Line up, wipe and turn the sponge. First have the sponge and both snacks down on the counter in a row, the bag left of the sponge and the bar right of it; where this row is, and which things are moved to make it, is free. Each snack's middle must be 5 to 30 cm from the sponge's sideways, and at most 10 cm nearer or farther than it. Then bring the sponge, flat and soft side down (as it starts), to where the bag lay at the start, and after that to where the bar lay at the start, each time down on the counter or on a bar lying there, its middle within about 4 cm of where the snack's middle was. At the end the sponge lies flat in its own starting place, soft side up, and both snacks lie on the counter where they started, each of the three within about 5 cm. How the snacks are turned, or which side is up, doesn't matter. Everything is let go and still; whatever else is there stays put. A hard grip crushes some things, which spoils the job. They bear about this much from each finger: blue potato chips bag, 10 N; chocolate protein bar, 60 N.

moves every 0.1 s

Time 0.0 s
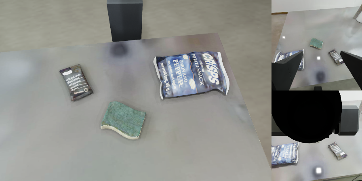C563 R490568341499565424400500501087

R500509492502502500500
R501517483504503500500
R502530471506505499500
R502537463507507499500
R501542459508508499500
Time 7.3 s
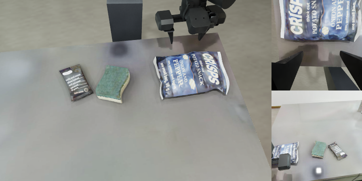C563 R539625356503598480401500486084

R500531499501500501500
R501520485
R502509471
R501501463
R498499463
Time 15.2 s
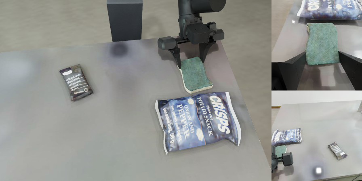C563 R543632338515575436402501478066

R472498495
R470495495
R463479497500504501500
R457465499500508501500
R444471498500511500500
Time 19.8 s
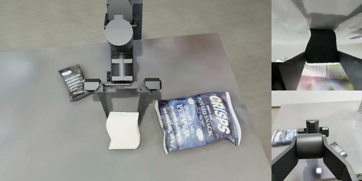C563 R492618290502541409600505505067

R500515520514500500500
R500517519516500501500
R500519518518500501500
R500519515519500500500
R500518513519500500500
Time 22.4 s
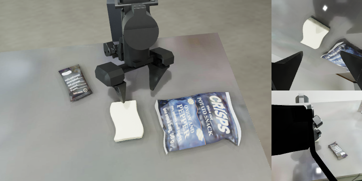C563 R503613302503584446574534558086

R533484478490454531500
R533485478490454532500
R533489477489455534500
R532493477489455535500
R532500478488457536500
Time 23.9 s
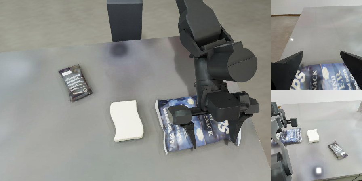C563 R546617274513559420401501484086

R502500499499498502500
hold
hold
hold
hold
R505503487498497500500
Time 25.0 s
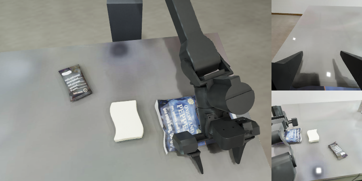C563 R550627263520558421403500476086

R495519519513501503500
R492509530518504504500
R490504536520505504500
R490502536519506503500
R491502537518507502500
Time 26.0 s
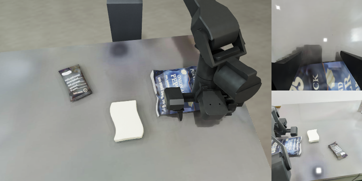C563 R542632297501594465400500495086

R498502534515507500500
R498502532514506500500
R499500518508503500500
R500500506
hold
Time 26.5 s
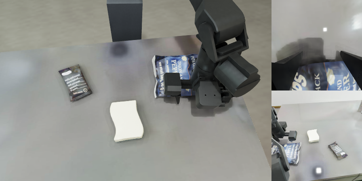C563 R542632307500598479400500502086

hold
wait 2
R500489496496499500500
R500476492492499500500
R495460494488497500500
R490451499486495500500
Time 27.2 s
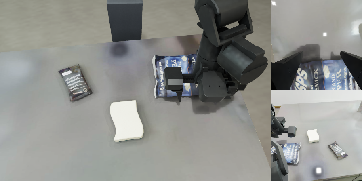C563 R541621305501595468400500499086

R478456515488494500500
R469463528490494500500
R466470535493494500500
R466470535493494500500
R474477527495495500500
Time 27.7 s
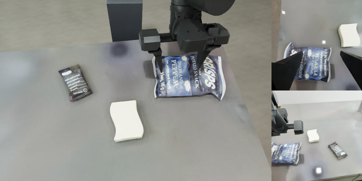C563 R526603318505589454401500489086

R482484519496496500500
R492493510
R497497503
hold
hold
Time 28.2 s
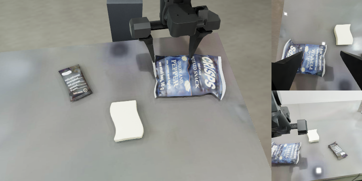C563 R522599321507587452401500486086

hold
hold
hold
hold
hold
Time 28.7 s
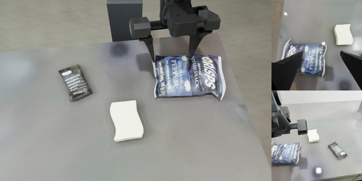C563 R522599321507587452401500486086

hold
hold
hold
hold
hold
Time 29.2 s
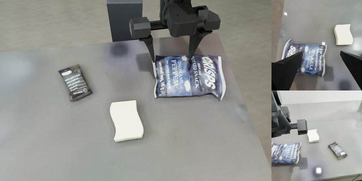C563 R522599321507587452401500486086

done
